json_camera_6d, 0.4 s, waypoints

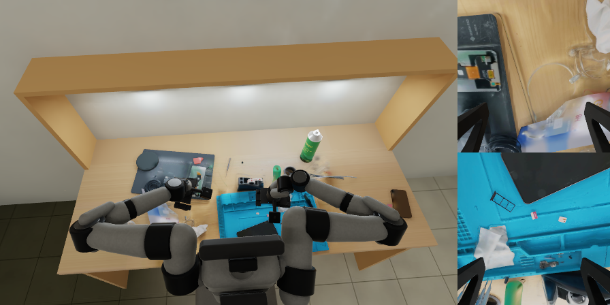R 178 218 1121, 1 54 84, -100 -4 5, 89. L -176 201 1143, -1 55 83, -15 82 -54, 89. Camera 1174, -1 -55 -83
{"right": {"position": [0.178, 0.218, 1.121], "rotation": [-0.061, 0.840, -0.539, -0.998, -0.043, 0.045], "gripper": 0.089}, "left": {"position": [-0.176, 0.201, 1.143], "rotation": [0.989, 0.129, -0.076, -0.150, 0.825, -0.545], "gripper": 0.089}}

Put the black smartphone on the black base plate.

{"right": {"position": [0.153, 0.264, 1.121], "rotation": [-0.484, 0.755, -0.442, -0.875, -0.397, 0.278], "gripper": 0.089}, "left": {"position": [-0.169, 0.162, 1.189], "rotation": [0.746, 0.581, -0.325, -0.665, 0.625, -0.410], "gripper": 0.089}}
